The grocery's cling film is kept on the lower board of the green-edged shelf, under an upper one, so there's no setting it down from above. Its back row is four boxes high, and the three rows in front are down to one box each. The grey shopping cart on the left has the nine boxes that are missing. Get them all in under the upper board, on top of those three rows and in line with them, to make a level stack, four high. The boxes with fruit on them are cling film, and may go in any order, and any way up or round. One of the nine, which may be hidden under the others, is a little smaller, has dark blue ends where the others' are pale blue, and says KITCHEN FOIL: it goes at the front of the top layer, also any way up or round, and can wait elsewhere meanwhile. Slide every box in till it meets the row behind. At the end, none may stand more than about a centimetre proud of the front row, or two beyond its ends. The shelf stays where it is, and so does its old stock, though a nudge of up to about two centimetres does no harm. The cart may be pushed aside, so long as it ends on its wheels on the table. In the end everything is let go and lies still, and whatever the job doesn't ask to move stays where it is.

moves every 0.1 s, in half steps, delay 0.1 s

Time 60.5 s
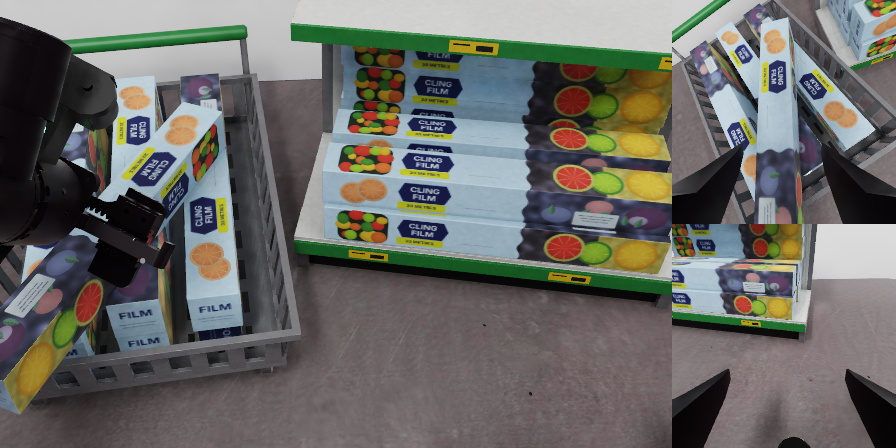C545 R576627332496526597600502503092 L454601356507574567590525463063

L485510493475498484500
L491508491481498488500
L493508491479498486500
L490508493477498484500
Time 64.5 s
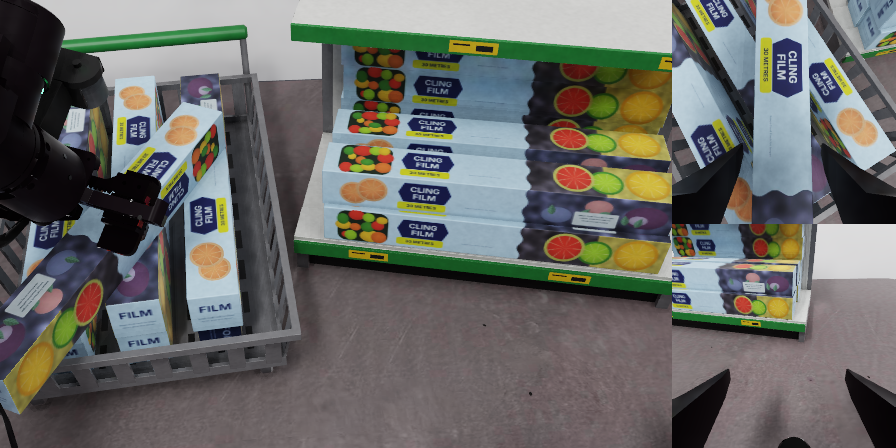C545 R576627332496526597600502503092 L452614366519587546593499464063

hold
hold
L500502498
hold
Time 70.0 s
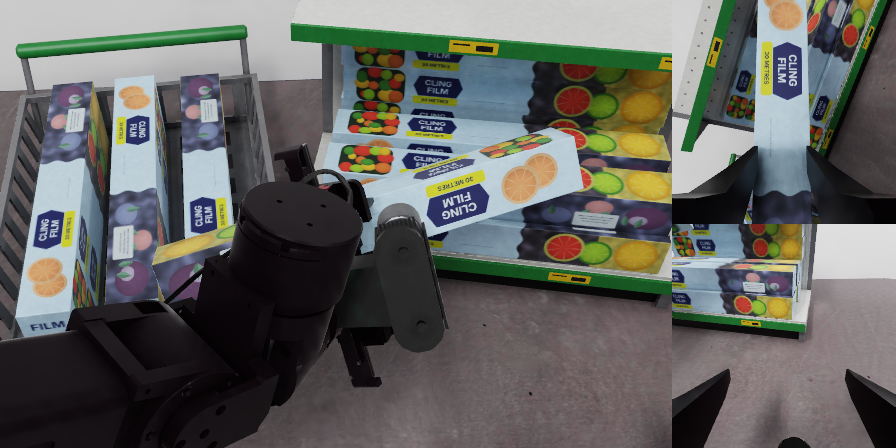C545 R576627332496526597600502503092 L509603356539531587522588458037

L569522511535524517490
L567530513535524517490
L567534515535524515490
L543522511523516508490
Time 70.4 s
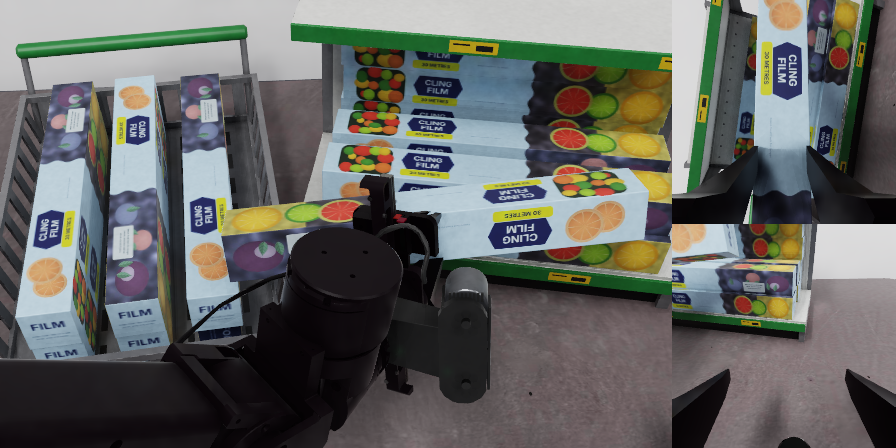C545 R576627332496526597600502503092 L520609358549521585508596472037

L541522515522516506490
L544526525524516504490
L546538524522518506490
L533538539516512505490
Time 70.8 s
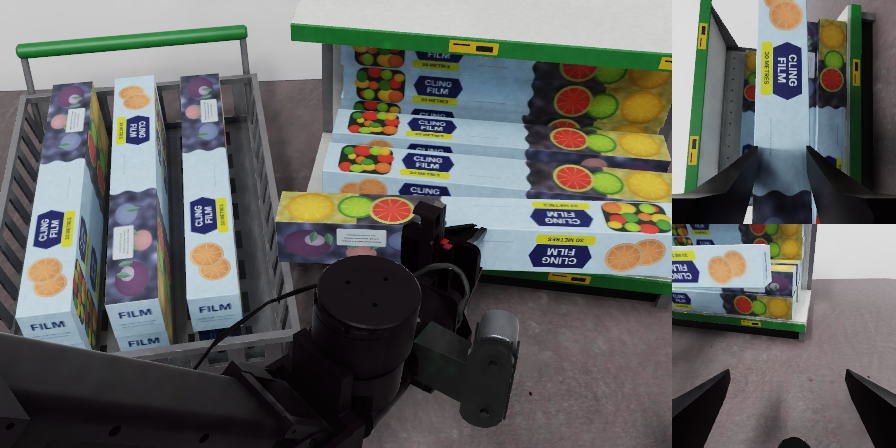C545 R576627332496526597600502503092 L529615361558512580500599485037

L528524552514508503490
L522522556510504501490
L515522541506502500490
L511518533
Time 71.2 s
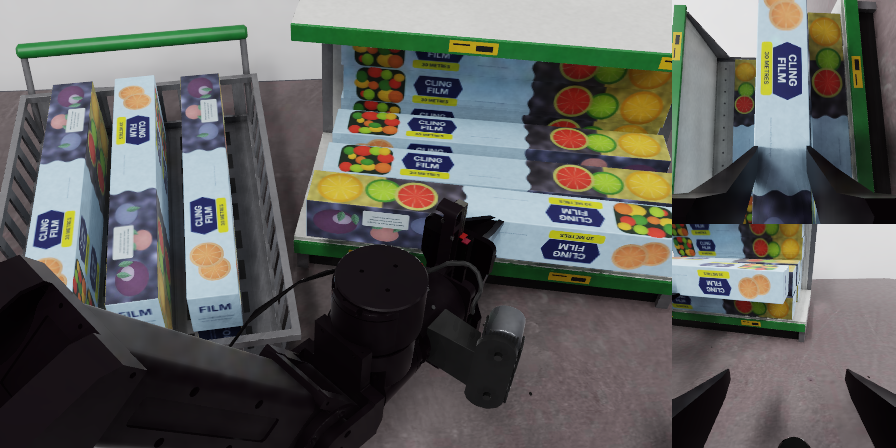C545 R576627332496526597600502503092 L534620371562508578497600492037

L508508531
L508508529
L506512523
L502518520
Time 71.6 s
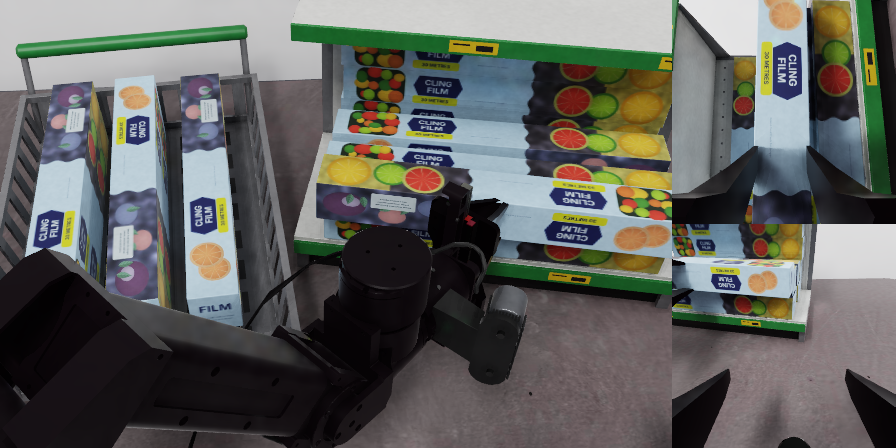C545 R576627332496526597600502503092 L536620377563506578498600495037

L501518518
L499518512
L499520512
L499524514
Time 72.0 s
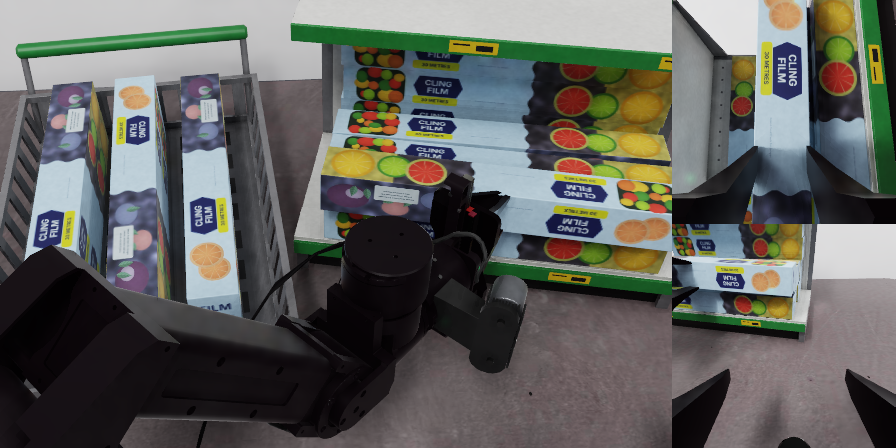C545 R576627332496526597600502503092 L537620379563506577498600495037

L497528516
L497526512
L496520506
L496516504
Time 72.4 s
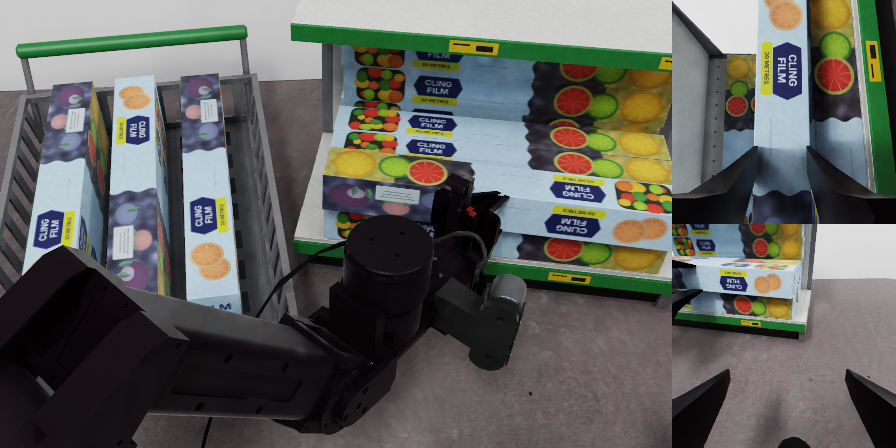C545 R576627332496526597600502503092 L537622380563506577497600495037

L496514504
L496514504
L496514504
L496512504
L496510504
L496506504
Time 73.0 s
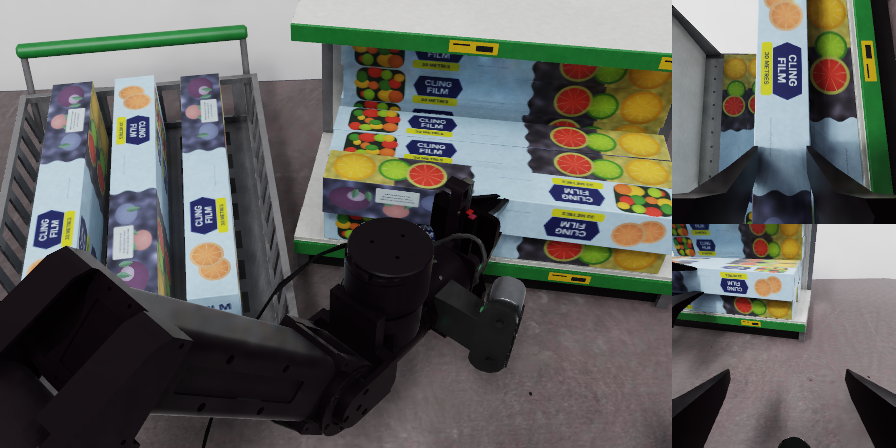C545 R576627332496526597600502503092 L537623380563506577497600494037

L496506504
L496506502
L496504502
L498504502
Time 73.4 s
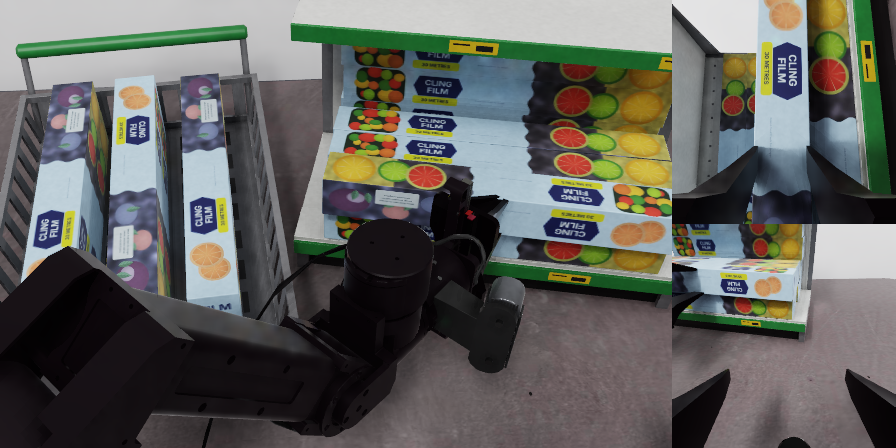C545 R576627332496526597600502503092 L537623380563506577498600494037

L498504502
L498502502
L498502502
L498502502
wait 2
L498502502
L500502504
L500502506
L500502506
L500502504
hold
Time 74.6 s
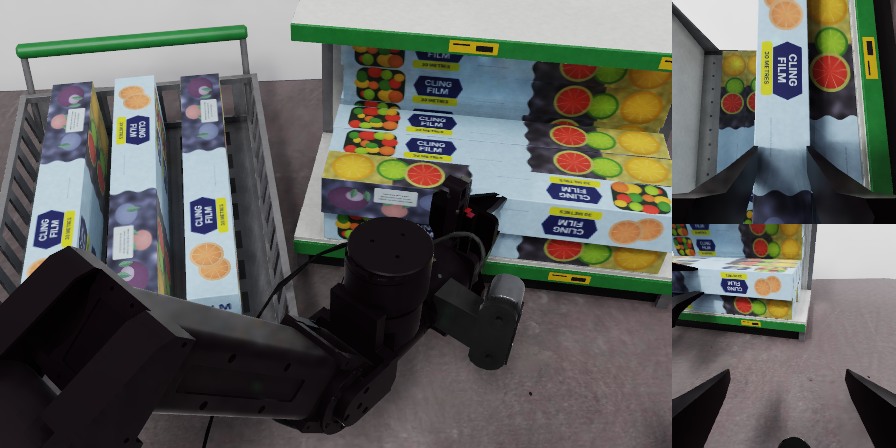C545 R576627332496526597600502503092 L537623381563507578498600493037

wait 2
L500502500500502502528
L500502500500502502528
L500502500500502500524
L509498493500504498506
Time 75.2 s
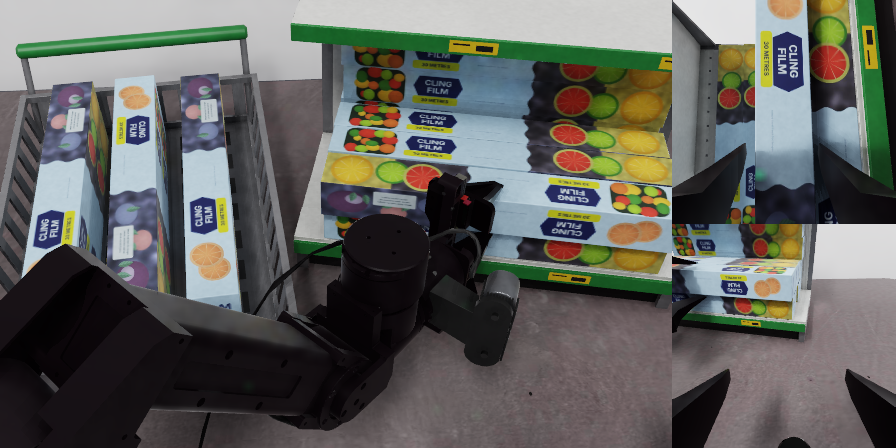C545 R576627332496526597600502503092 L535624382561507579497600493063

L511500491
L511500493
L506500494
L504500494
L505498492
L501500482
L498500474
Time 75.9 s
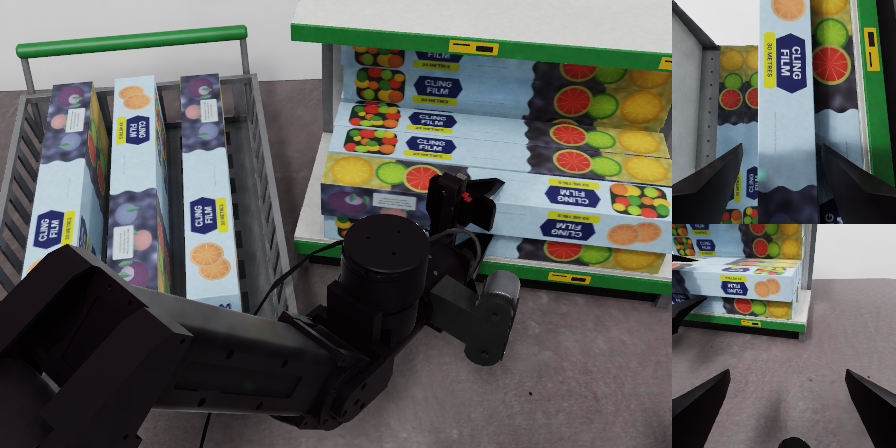C545 R576627332496526597600502503092 L536624382562507578497600493063

L498486472
L498470472
L499456484
L502450496
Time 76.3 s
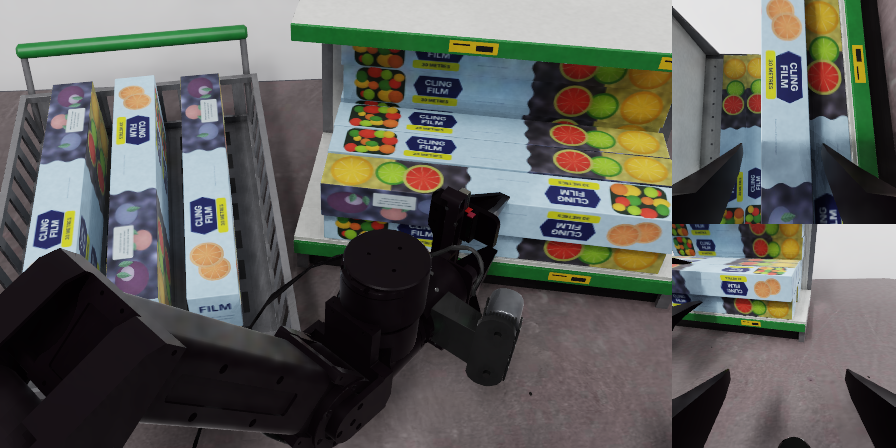C545 R576627332496526597600502503092 L536621376563507577497600493063

L502466522
L503482536
L503498538
L499512534
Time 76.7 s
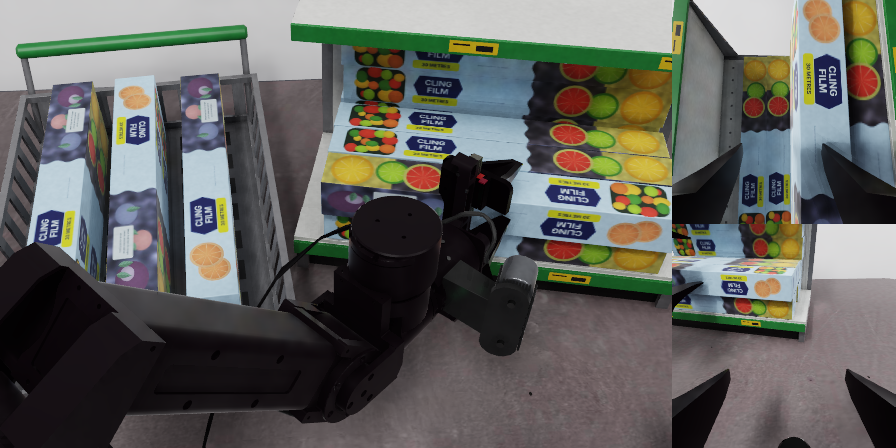C545 R576627332496526597600502503092 L538615380563505577499600495063

L494514524
L489512515498496504500
L487512513498496504500
L487512513498496504500
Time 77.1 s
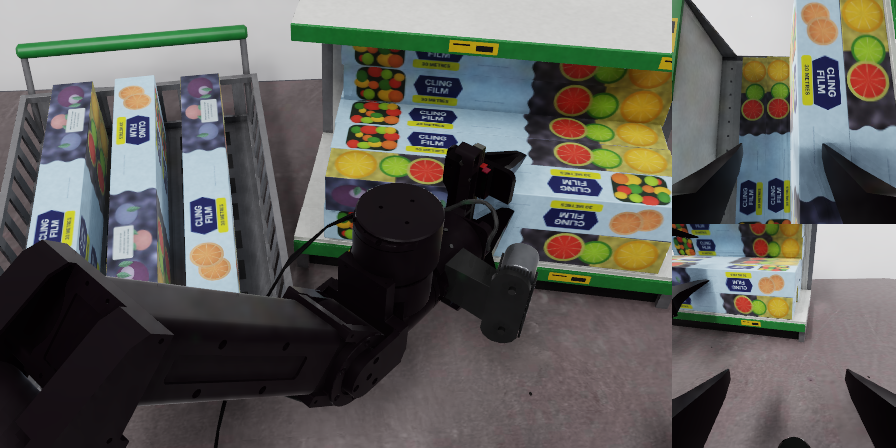C545 R576627332496526597600502503092 L539615382564505576499600495063

L485512513498496504500
L484512505498494504500
L484512499498494504500
L482510495498494504500
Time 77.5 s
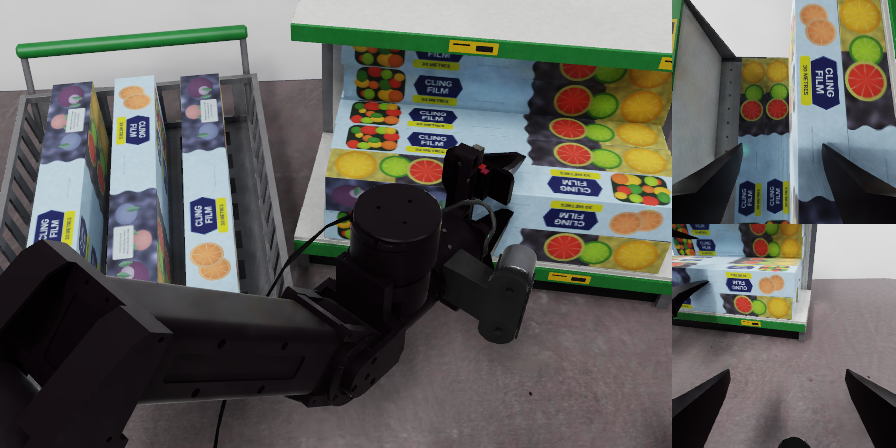C545 R576627332496526597600502503092 L539616382565505576498600494063

L485500493500494502500
L491490487
L493488489
L494490494
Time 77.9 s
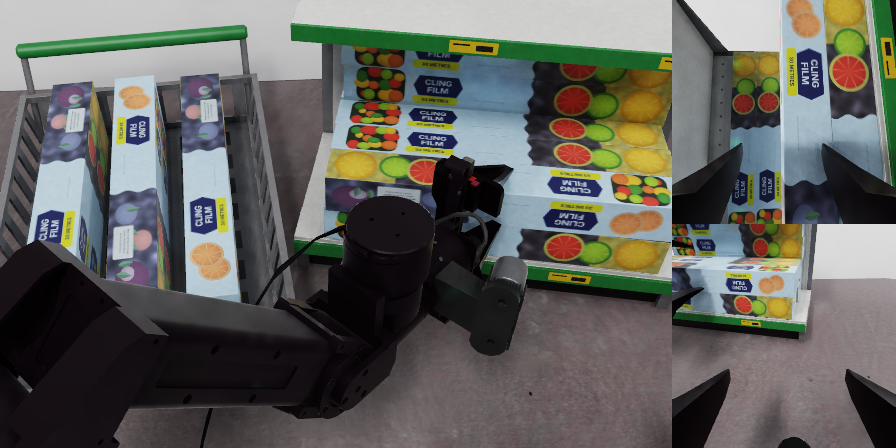C545 R576627332496526597600502503092 L536618381563507577497600493063

L498492496
L498492498
L498492498
L498492498
L498492500
L498494500
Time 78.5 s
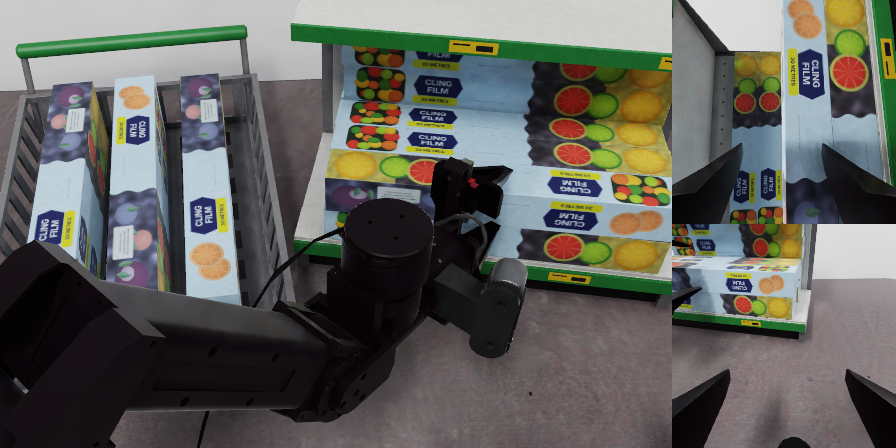C545 R576627332496526597600502503092 L536618380563507578497600493063

L498496500
hold
hold
hold
